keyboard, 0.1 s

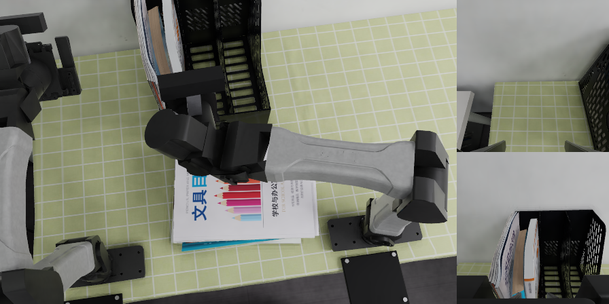R -75 696 343, -22 27 94, 98 6 21, 32. L -330 737 380, -11 68 73, 99 2 14, 74. Camera 978, 0 95 31, 100 0 0

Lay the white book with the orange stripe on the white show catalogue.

R> x1
